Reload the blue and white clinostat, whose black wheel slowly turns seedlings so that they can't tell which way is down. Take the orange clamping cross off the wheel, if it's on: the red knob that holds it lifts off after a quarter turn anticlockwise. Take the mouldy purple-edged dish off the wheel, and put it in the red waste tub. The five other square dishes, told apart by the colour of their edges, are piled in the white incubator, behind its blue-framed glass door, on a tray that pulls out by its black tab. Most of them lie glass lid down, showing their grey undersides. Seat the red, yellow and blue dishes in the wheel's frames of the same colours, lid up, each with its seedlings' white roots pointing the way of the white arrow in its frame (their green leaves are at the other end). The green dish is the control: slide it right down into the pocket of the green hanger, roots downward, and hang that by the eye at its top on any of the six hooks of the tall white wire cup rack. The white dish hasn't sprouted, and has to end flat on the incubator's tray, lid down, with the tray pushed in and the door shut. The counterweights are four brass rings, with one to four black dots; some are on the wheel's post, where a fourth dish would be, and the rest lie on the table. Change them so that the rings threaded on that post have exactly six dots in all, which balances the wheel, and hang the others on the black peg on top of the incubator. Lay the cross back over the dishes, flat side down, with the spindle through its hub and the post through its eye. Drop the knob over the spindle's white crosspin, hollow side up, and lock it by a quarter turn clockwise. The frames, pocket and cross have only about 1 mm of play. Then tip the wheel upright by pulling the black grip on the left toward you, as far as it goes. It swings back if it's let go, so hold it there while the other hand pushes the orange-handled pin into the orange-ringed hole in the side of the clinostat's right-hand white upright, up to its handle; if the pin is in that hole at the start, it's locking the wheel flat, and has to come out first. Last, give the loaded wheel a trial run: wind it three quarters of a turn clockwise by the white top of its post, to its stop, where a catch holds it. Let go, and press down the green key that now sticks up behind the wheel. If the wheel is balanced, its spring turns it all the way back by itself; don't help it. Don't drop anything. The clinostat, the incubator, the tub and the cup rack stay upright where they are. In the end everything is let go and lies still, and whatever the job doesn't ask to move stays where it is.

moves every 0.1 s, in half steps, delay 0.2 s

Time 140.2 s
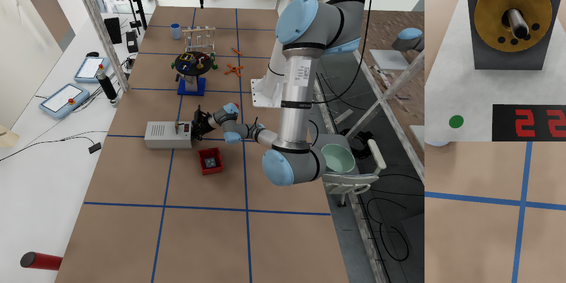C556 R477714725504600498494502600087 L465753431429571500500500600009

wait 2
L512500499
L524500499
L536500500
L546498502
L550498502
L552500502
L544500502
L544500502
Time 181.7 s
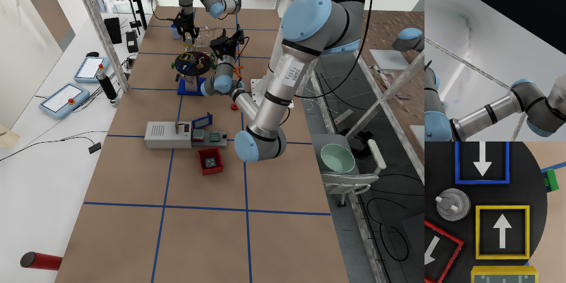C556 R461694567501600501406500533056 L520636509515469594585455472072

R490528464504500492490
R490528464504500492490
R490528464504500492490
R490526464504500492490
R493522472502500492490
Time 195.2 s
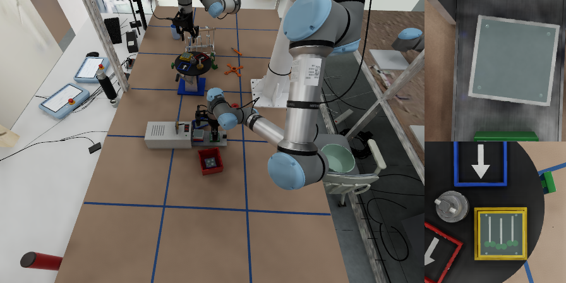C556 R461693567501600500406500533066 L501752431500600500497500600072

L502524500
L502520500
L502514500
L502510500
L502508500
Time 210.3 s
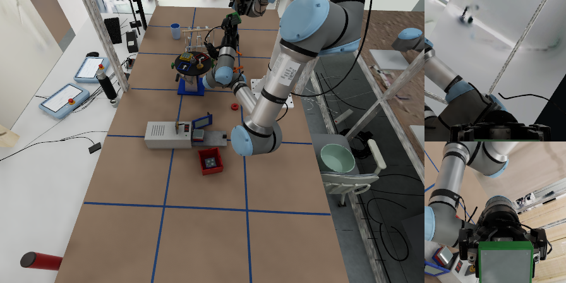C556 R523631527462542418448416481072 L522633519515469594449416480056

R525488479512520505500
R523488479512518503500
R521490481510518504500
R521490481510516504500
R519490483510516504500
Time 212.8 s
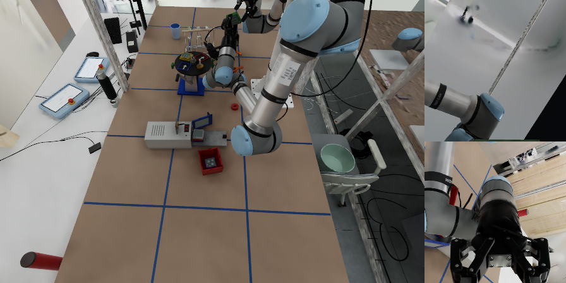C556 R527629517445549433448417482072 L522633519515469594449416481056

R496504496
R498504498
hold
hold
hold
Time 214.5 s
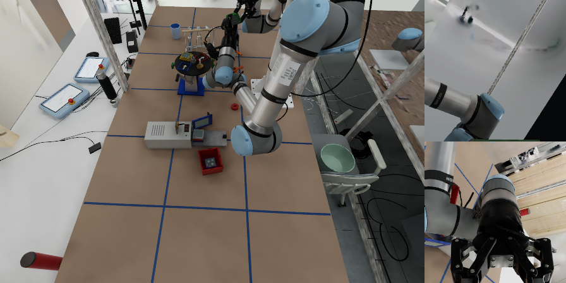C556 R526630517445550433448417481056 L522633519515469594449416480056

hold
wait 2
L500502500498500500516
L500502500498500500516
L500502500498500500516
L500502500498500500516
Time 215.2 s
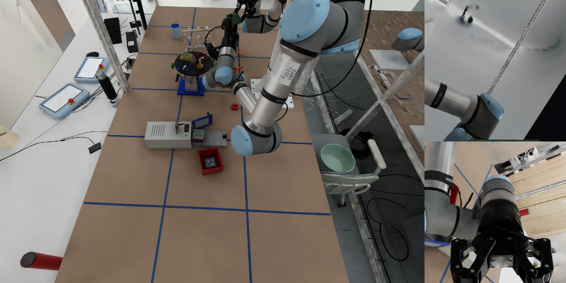C556 R526630517445550433448417481056 L522633519515469594449416480056

L500500500500500500511
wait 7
L498504492
L497506484
L495508478
L495508476
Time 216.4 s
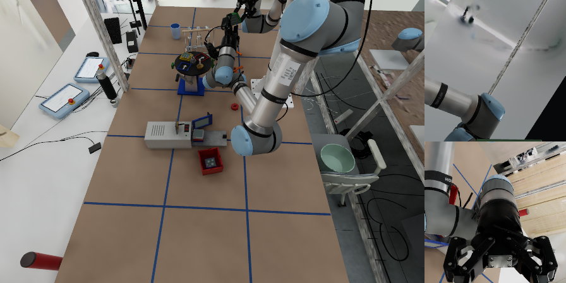C556 R526630517445549433448417482056 L522633519516469594449416481072

L495510474
L495510476
L495510478
L495508480
L495508482
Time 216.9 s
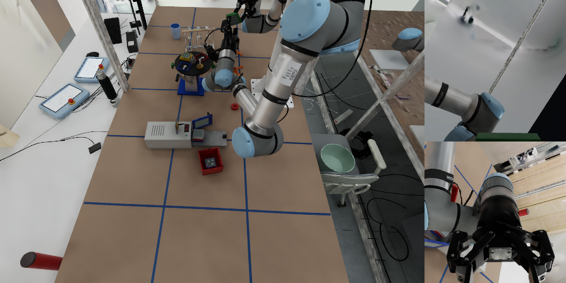C556 R526630517445550433448417481056 L522634515515469594449416481072

L497508482
L497506486
L497506486
L497506488
L498506490
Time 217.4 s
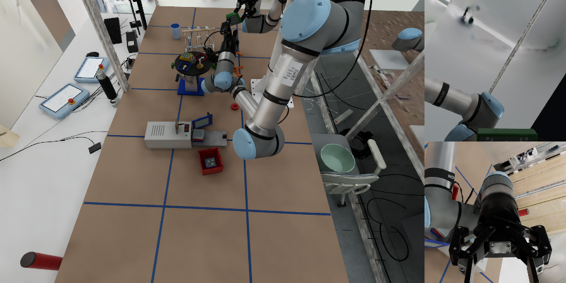C556 R526630517445550433448417481056 L521635513515469594449416481072

L498506490
L498506492
L498504492
L498504492
L498504492
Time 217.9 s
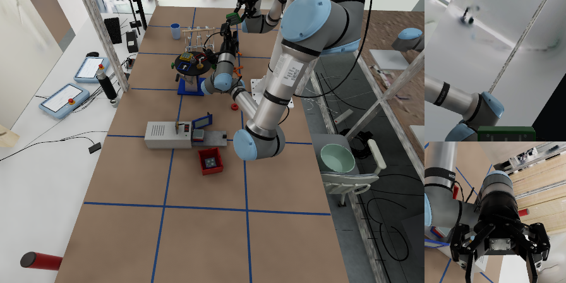C556 R526630517445550433448417481056 L521635511515469594449416481072

L498504492
L498504492
L498504492
L498506492
L498506492
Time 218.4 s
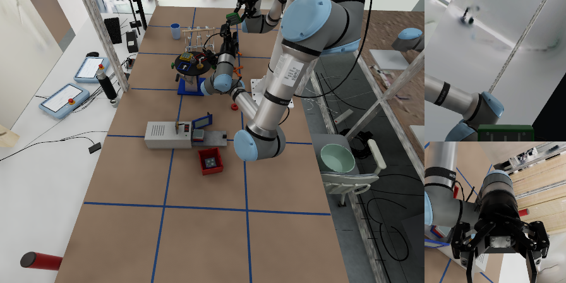C556 R526630517445550433448417481056 L521636510515469594449416481072

L498506492
L498504494
L498504496
hold
hold
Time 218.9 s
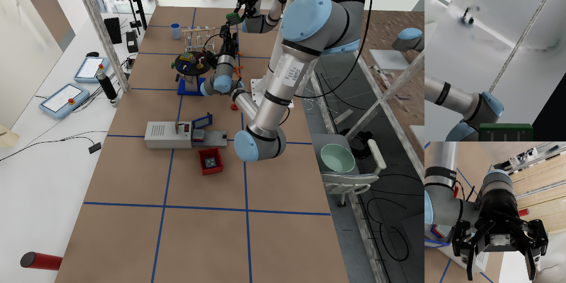C556 R526630517445550433448417481056 L521636509515469594449416481072

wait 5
R500506500
R498524502498504494490
R496550506493510488490
R493584514489516480490
R489618524483524475490
R488650541479530469490
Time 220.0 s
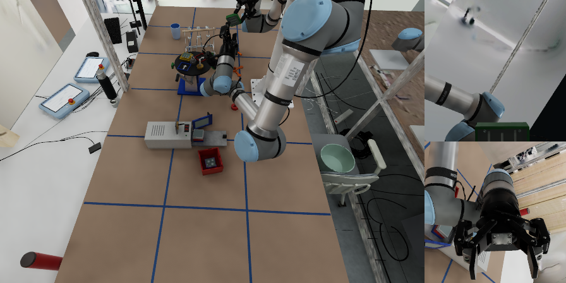C556 R526633517445550433445418484056 L520637509516469594449416481072

R485678561474536463490
R484698585470540457490
R481712613466544453490
R480718643464548451490
R485668619472538463490
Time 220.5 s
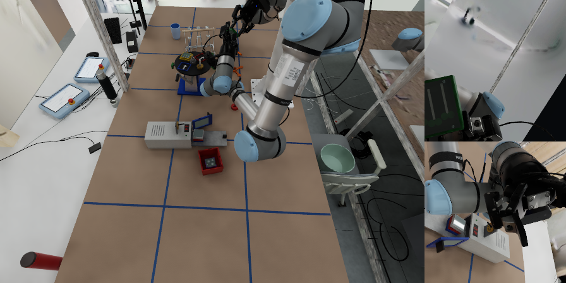C556 R524658525443552437430429505056 L520637509515469594449416481072

R486664641472538463490
R487656661470540463490
R488656689468542461490
R489650711466544459490
R491612669475534469490
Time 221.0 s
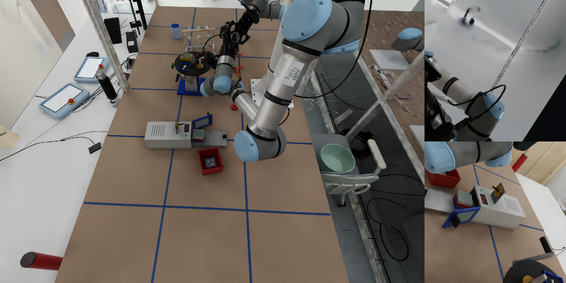C556 R522684546441554440421448532056 L520637509515469594449416481072

R493596670475532471490
R495578666477530473490
R495568664479530475490
R496554648481526479490
R497538616485520485490
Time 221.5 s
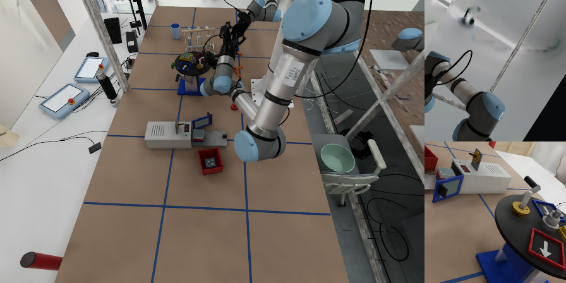C556 R521701573440556443421468552056 L520637509515469594449416481072

R497524578492514490490
R498514548496508494490
R499508526498504496490
R499506514
R498504508
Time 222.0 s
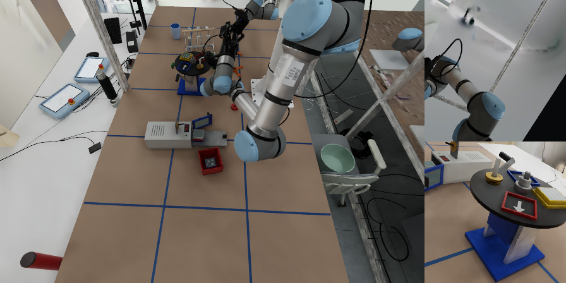C556 R521705586439556445424476561056 L520637509515469594449416481072

R498504506
R500504504
hold
hold
hold
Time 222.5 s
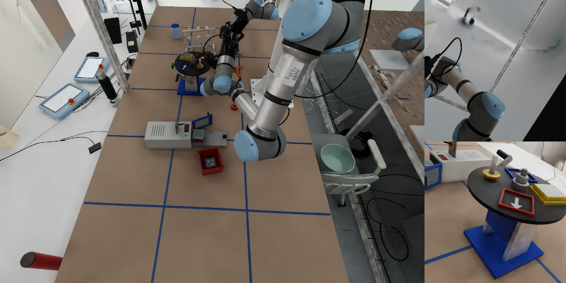C556 R520705587439557445424477561056 L520637509515469594449416481072

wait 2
R498510502498502500490
R497540514494506498490
R491578532486510495490
R486620555478514491490
R481650579471518487490
R478664599467522487490
R477660611467522485490
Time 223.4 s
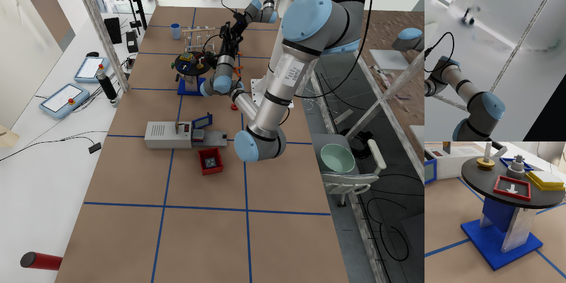C556 R520716592438555444426483565056 L520637509515469594449416481072

R479640609469520487490
R484606591476516491490
R489568563484510493490
R494538538490506496490
R495518518496504498490
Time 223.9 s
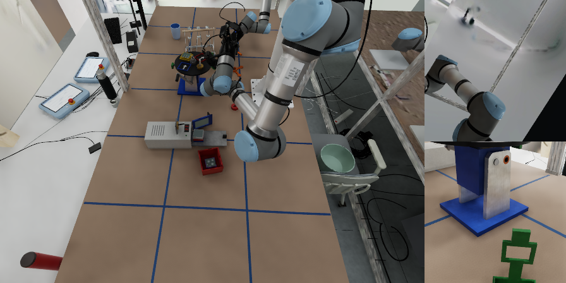C556 R517738607435551443433498574056 L520637509515469594449416481072

R496508508
R496502502
hold
hold
hold
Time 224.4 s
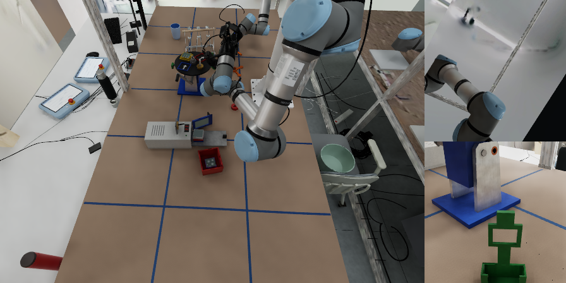C556 R516740610435550443434500575056 L520637509515469594449416481072

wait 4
R494498490500500504490
R483496483502500506490
R477496477504502508490
R471496473506502510490
R467496471509504512490
R467496471509504512490
R465494469509504512490
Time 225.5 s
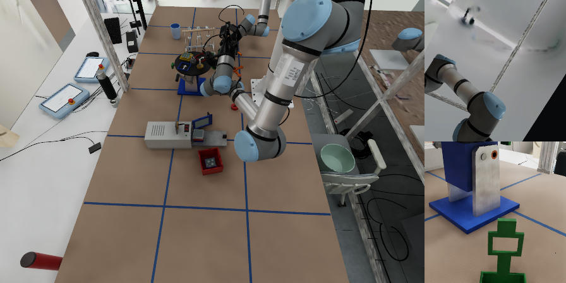C556 R513739606433549445435496576056 L520637509515469594449416481072

R465494467509504512490
R465494469509504512490
R465494467509504512490
R465494469507504512490
R467494469507504512490
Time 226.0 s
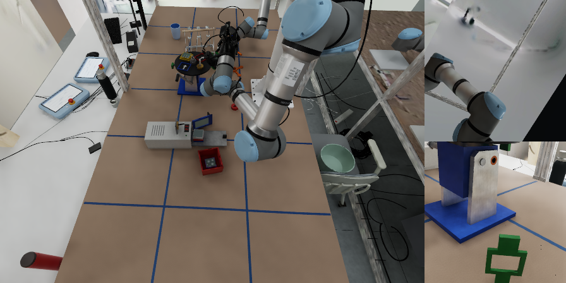C556 R508738602429547448437488577056 L520637509515469594449416481072

R473496477506502510490
R475498479504502506490
R477500481
R481500487
R486504489
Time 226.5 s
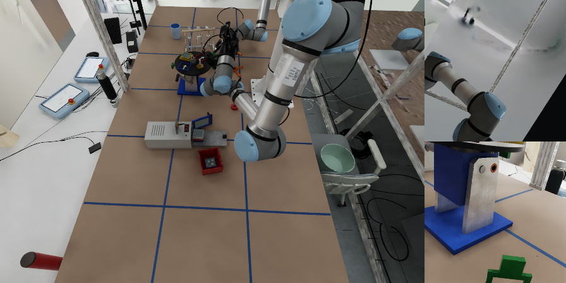C556 R503738598425545451439483577056 L520637509515469594449416481072

R488504493
R490506492
R490508494
R494510496
R496512498
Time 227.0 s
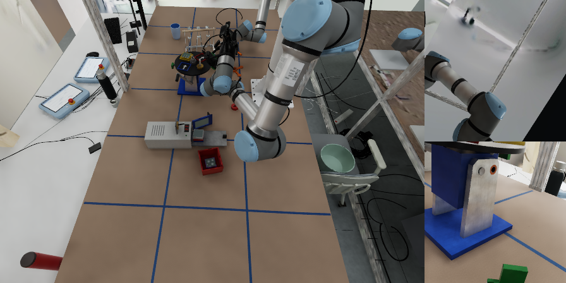C556 R501738596425545451439483577056 L520637509515469594449416481072

R498514498
R500516500
R500516500
R500516500
R502514498
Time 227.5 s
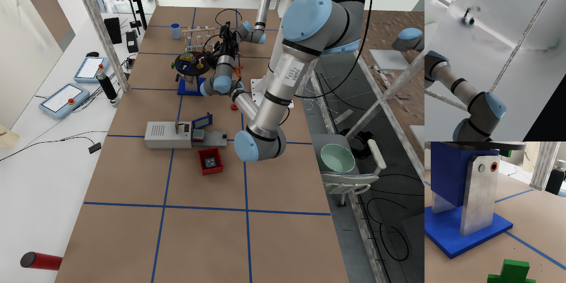C556 R501740596425545451439483577056 L520637509515469594449416481072

R504510496
R506506494
R508504494
R506504496496498496490
R504506498494500492490
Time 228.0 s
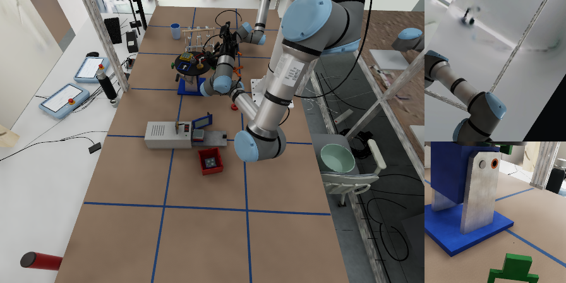C556 R501741595425545451439483577056 L520637509515469594449416481072

R502506500490500490490
R498506504488500489490
R498506504490500490490
R498506504490500488490
R498506506490500488490
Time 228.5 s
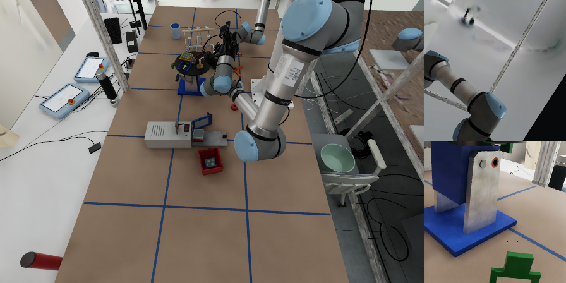C556 R501741595427546449438489578056 L520637509515469594449416481072

R498506504492500490490
R496506506491500488490
R496506506491500488490
R498506506492500490490
R498506506494500492490
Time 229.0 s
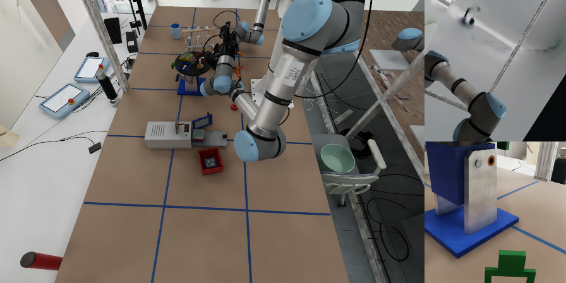C556 R500742595430547447438496578056 L520637509515469594449416481072

R500508506
R500508506
R500508504
R500508504
R500508502
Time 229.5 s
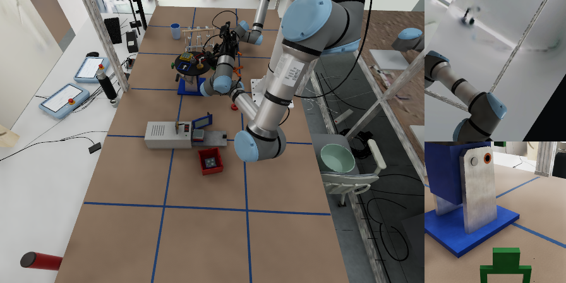C556 R500743596431548445438500578056 L520637509515469594449416481072

R500506502
R500504502
hold
hold
hold
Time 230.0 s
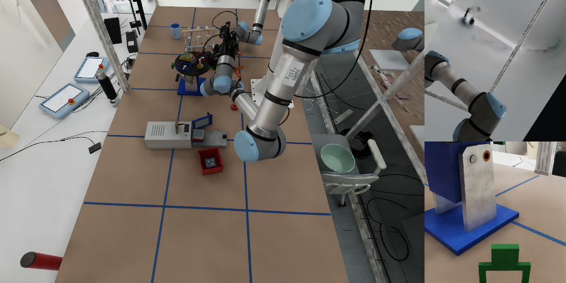C556 R500744596431548445438500578056 L520637509515469594449416481072

R500504500502500498490
R500506500
R500508500
R500508500
R500508500
R500510500
R500508500
R500508500
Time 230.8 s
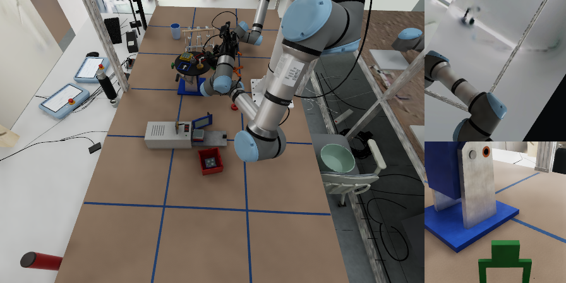C556 R500745596432549446438500578056 L520637509515469594449416481072

R500508500
R500508500502500498490
R502508500
R502508500
R500508500
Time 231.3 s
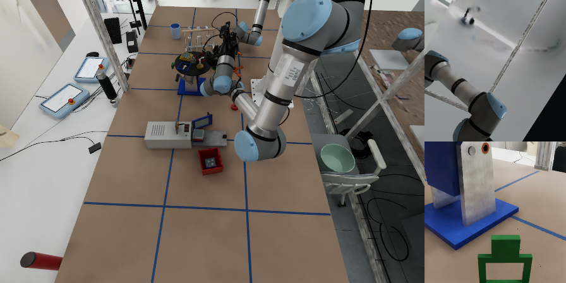C556 R500746596432549446438500578056 L520637509515469594449416481072

R500506500
R500508500
R500506500
hold
R500504500500500500524
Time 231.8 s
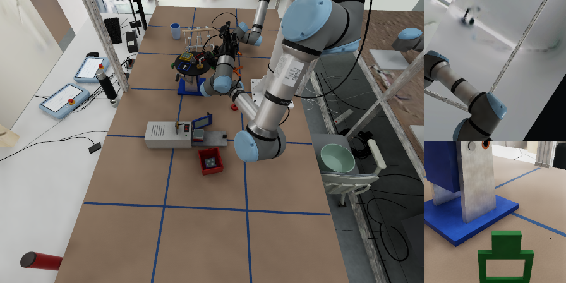C556 R500747596432550446438500578056 L520637509515469594449416481072

R500502500500500500524
R500502500502500500524
R500502500502500500524
R500502500500500500519
hold
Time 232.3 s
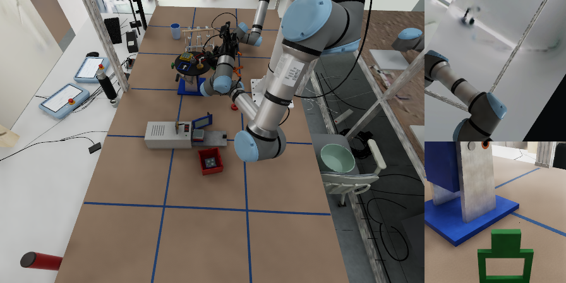C556 R500748596432550446438500578077 L520637509515469594449416481072

hold
hold
hold
hold
hold
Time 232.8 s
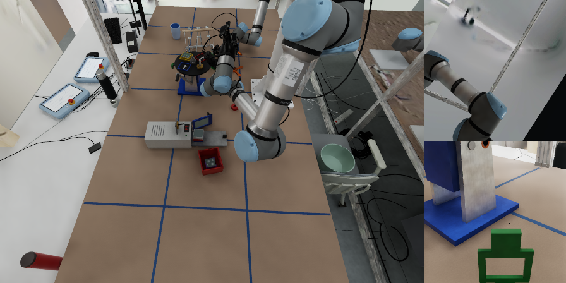C556 R500748596432550446438500578080 L520637509515469594449416481072

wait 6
R500512500508500492500
R500524500513500485500
R498534498519500477500
R498530502517500479500
R498532502517500479500
R498532502517500479500
R498532502517500479500
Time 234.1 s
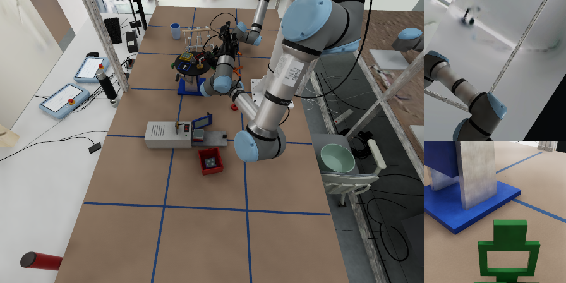C556 R500752596437559450438500578080 L520637509515469594449416481072

R496532500515500479500
R496526498513500481500
R498518498509500488500
R498510500506500492500
R498504500504500496460
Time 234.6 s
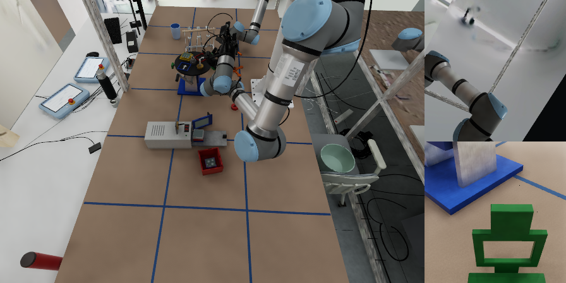C556 R500757596444569455438500578080 L520637509515469594449416481072

R498500500502500498460
R498500500500500500460
R498498498
R500498498500500500460
R500498500500500500460
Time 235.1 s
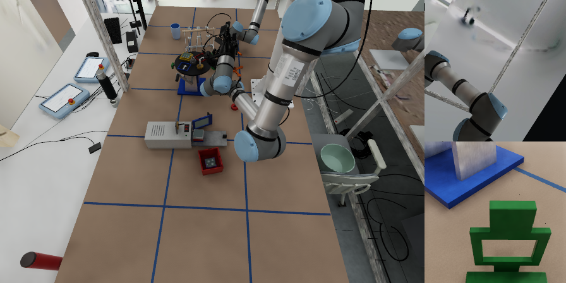C556 R500757596445571456438500578064 L520637509515469594449416481072

R500498500500500500460
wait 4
R500490502
R500478502
R500472502
R500464500
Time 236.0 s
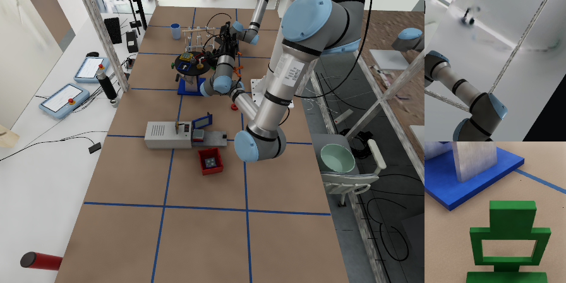C556 R500756596445571456438500578064 L520637509515469594449416481072

R500460500
R500462500
R500472500
R500482500
R500490500
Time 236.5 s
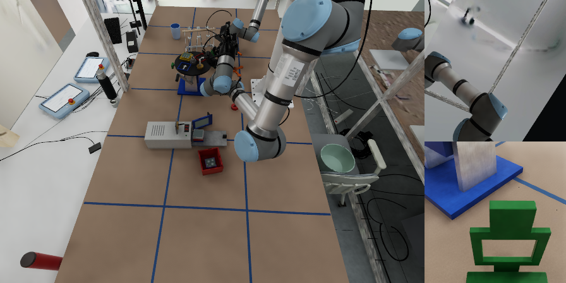C556 R500751596445571456438500578064 L520637509515469594449416481072

R500496500
hold
hold
hold
hold
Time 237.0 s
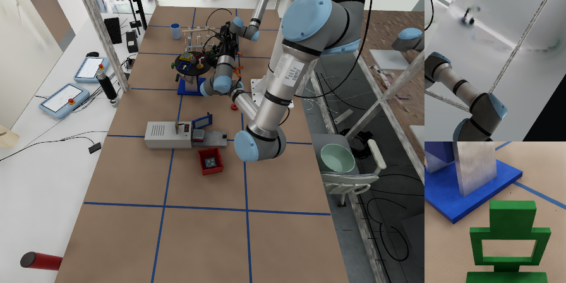C556 R500750596445571456438500578064 L520637509515469594449416481072

R498502500500502498490
R496504500500508494490
R492506500499518488490
R488508499499530480490
R484506499499544474490
R482506501501554470490
R480502507501566468490
R481496515501572466490
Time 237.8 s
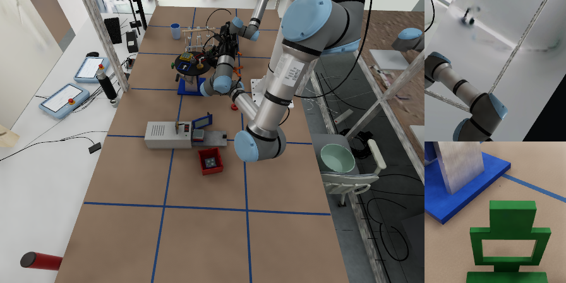C556 R498751596446576464449505586064 L520637509515469594449416481072

R483490523501578468490
R487484529503582470490
R491480534503582474490
R496476538503578478490
R500474538503570484490
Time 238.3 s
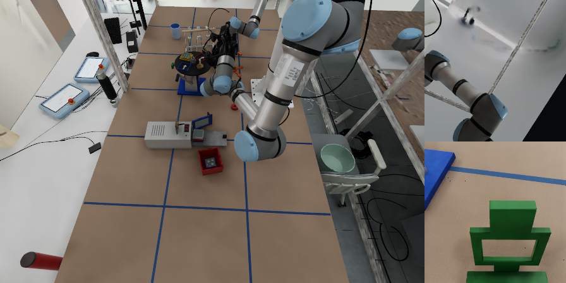C556 R495751599450585486488509599064 L520637509515469594449416481072

R501474534503558488490
R501478526502542492490
R501484516502528496490
R500490508500516498490
R500494502500508500490
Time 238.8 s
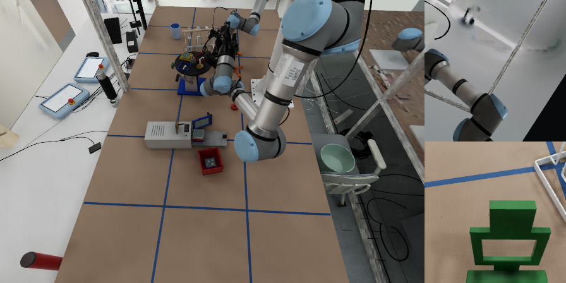C556 R495748605455589502520507598064 L520637509515469594449416481072

R500496498
hold
hold
hold
hold
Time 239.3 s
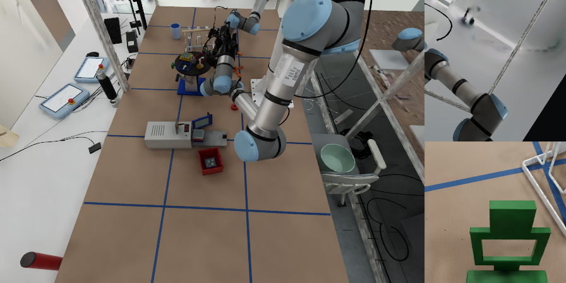C556 R495747605455589504523507597064 L520637509515469594449416481072

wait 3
R500504502500502498490
R498508504502512498490
R494514508506524496490
R489522516510540496490
R485526523514556495490
R483524529516570497490
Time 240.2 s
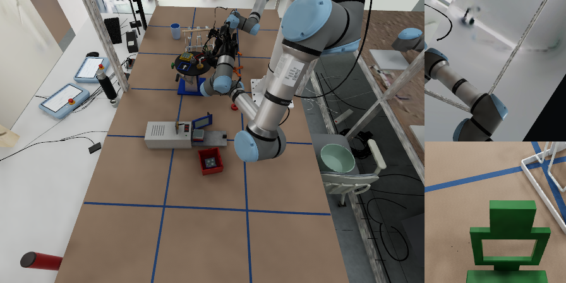C556 R495748605456590507529506596064 L520637509515469594449416481072

R483518535520582499490
R486506539524590503490
R490492540528596509490
R494476540531598513490
R498462538533596519490
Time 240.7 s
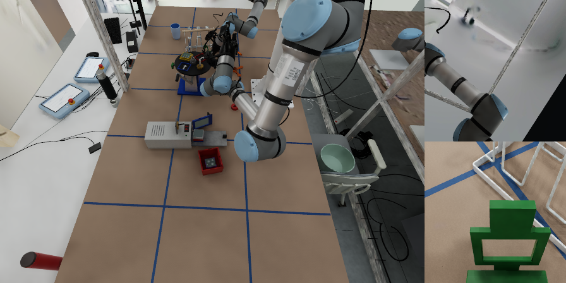C556 R493751609465588532563497577064 L520637509515469594449416481072

R504448536533590523490
R507440532533582525490
R509438528529572525490
R509442522525558521490
R507454516519544517490
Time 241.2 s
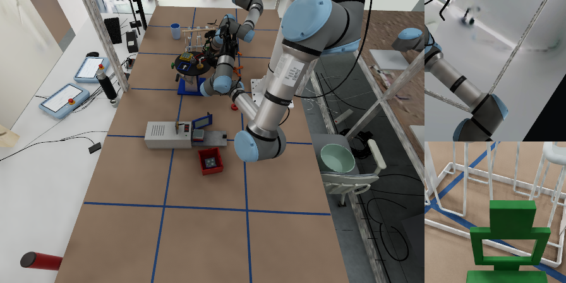C556 R494744614478578559592496539064 L520637509515469594449416481072

R505468512514528511490
R502480508508516506490
R500488506504510504490
R498494504
R498496504
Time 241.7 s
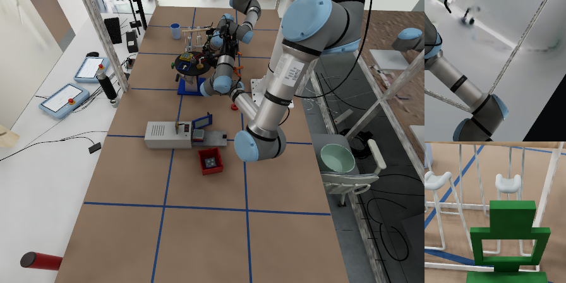C556 R495739615484571568597500523064 L520637509515469594449416481072

R498498504
R498500504
hold
hold
hold
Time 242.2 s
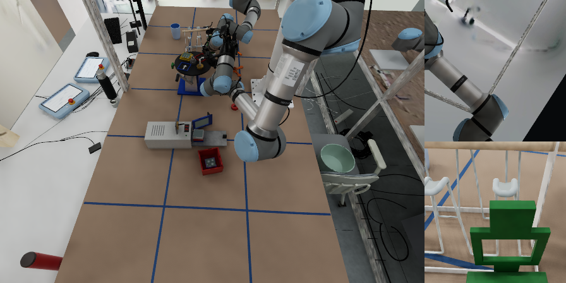C556 R495738616485571569598500521064 L520637509515469594449416481072

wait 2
R499500512
R497500524
R495500534
R495500532
R495500534500502500490
R495500534
R495498534
